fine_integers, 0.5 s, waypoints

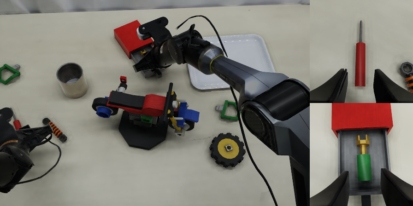R 499 -23 59, 47 26 -84, 49 -87 0, 36. L 277 321 48, 59 31 -75, 46 -89 0, 33. Camera -6 20 737, 47 -5 -88, -4 -100 4
49901,-2289,5901,-27949,-7255,-8146,3559,27672,32114,4832,-27048,-6652,-10269,3326

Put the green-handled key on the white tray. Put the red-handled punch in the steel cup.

49922,-2277,5928,-27946,-7255,-8152,3632,28528,32360,4695,-26919,-6754,-10531,3416
